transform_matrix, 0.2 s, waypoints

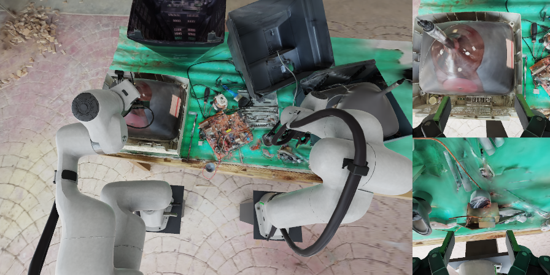R 322 -383 83, -36 4 -93, -19 -98 3, 77. L 350 358 410, 49 2 -87, 0 -100 -2, 91. Camera -30 52 1172, 32 1 -95, 6 -100 1
right matrix: 0.915 -0.189 -0.356 0.322 -0.188 -0.981 0.037 -0.383 -0.357 0.034 -0.934 0.083; gripper: 0.077
left matrix: 0.871 0.002 0.491 0.350 -0.007 -1.000 0.017 0.358 0.490 -0.018 -0.871 0.410; gripper: 0.091

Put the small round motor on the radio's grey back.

right matrix: 0.917 -0.181 -0.355 0.330 -0.169 -0.983 0.065 -0.390 -0.361 0.000 -0.933 0.078
